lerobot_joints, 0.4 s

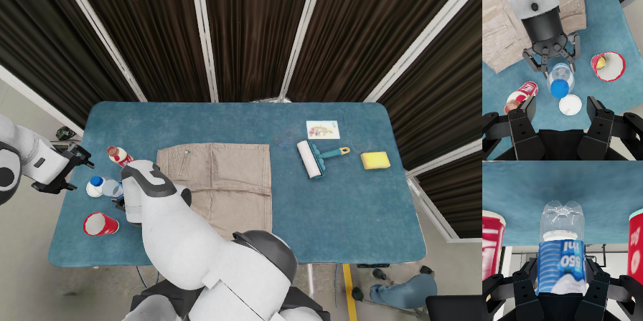R joints 49 50 10 -89 126 155 -14, 404 447 83, 11 88 -45, -99 12 0, 57. L joints -18 -20 43 -137 16 121 84, 404 455 282, 0 0 -100, -91 42 0, 62. Camera 264 -6 884, 35 1 -94, 8 -100 2
{"right_j1.pos": 49.0, "right_j2.pos": 49.7, "right_j3.pos": 10.1, "right_j4.pos": -88.7, "right_j5.pos": 126.0, "right_j6.pos": 154.7, "right_j7.pos": -14.2, "right_grip.pos": 67, "left_j1.pos": -18.2, "left_j2.pos": -20.3, "left_j3.pos": 42.6, "left_j4.pos": -137.4, "left_j5.pos": 16.0, "left_j6.pos": 121.3, "left_j7.pos": 83.9, "left_grip.pos": 73}

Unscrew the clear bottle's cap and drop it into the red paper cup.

{"right_j1.pos": 49.0, "right_j2.pos": 49.7, "right_j3.pos": 10.1, "right_j4.pos": -88.6, "right_j5.pos": 126.0, "right_j6.pos": 154.8, "right_j7.pos": -14.0, "right_grip.pos": 20, "left_j1.pos": -19.3, "left_j2.pos": -17.7, "left_j3.pos": 44.4, "left_j4.pos": -139.5, "left_j5.pos": 15.2, "left_j6.pos": 125.9, "left_j7.pos": 84.4, "left_grip.pos": 73}
